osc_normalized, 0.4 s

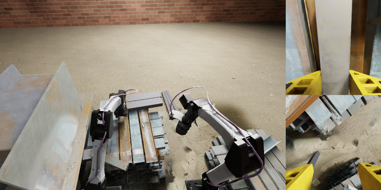R 282 -185 164, 10 17 -98, 85 -53 -1, 59. L 483 187 27, 11 1 -99, 5 -100 0, 32. Camera -110 63 858, 70 -4 -71, -7 -100 -1

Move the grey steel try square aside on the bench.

[0.000, 0.000, 0.000, 0.000, 0.000, 0.000, -0.25, 0.002, -0.003, -0.033, 0.001, 0.006, 0.000, 1.00]
